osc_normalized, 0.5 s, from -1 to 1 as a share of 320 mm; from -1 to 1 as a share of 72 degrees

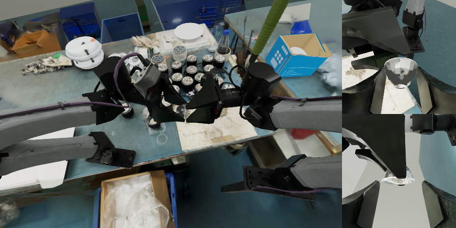R 120 6 229, -21 98 -1, -3 -2 -100, 68. L 119 26 234, -15 -99 -1, -99 15 1, 47. Camera -89 0 571, 49 15 -86, 16 -98 -8

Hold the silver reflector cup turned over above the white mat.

[-0.003, 0.002, 0.001, 0.000, 0.003, 0.000, -0.42, 0.000, 0.000, 0.000, 0.000, 0.000, 0.000, 0.07]
